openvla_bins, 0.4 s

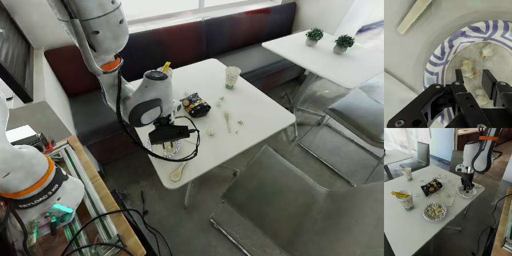R -107 74 757, -1 66 75, -97 18 -18, 31. Camera 646, 1 -66 -75

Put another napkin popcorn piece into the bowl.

128 99 117 129 128 128 108
